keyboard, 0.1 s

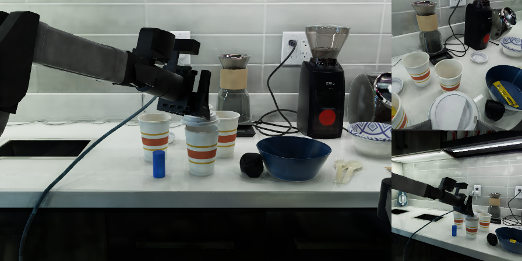R -4 222 879, 53 35 77, 83 0 -56, 67. Camera 374, 0 28 96, 100 0 0

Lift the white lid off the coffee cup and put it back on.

> f1 x4
